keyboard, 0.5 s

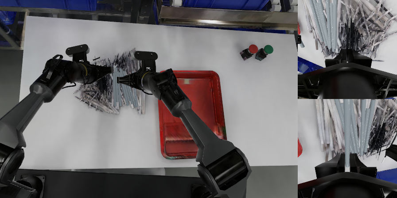R 54 755 244, -27 90 33, -96 -25 -12, 8. L -77 777 259, 34 91 26, -92 37 -9, 2. Camera 863, 13 97 22, 99 -14 0

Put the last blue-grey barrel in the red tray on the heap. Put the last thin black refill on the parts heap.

R> a3 f3 w1 x8 L> a1 f4 w3 x2
